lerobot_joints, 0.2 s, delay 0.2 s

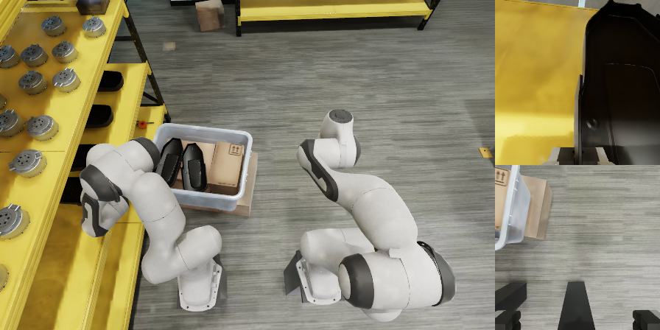R joints -1 -39 1 -159 -1 120 46, 325 -253 315, -1 -1 -100, -1 -100 2, 78. L joints 24 32 30 -141 -9 199 11, 285 729 103, 10 55 -83, 99 -3 10, 4. Camera -196 50 1261, 49 -2 -87, -5 -100 -1
{"right_j1.pos": -0.8, "right_j2.pos": -39.0, "right_j3.pos": 0.6, "right_j4.pos": -159.3, "right_j5.pos": -0.5, "right_j6.pos": 119.8, "right_j7.pos": 45.6, "right_grip.pos": 100, "left_j1.pos": 23.9, "left_j2.pos": 31.5, "left_j3.pos": 29.8, "left_j4.pos": -141.3, "left_j5.pos": -9.1, "left_j6.pos": 198.6, "left_j7.pos": 10.5, "left_grip.pos": 6}

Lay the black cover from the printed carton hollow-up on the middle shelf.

{"right_j1.pos": -0.8, "right_j2.pos": -39.0, "right_j3.pos": 0.6, "right_j4.pos": -159.3, "right_j5.pos": -0.5, "right_j6.pos": 119.8, "right_j7.pos": 45.6, "right_grip.pos": 100, "left_j1.pos": 34.1, "left_j2.pos": 38.2, "left_j3.pos": 23.8, "left_j4.pos": -133.2, "left_j5.pos": -5.0, "left_j6.pos": 198.9, "left_j7.pos": 8.8, "left_grip.pos": 0}
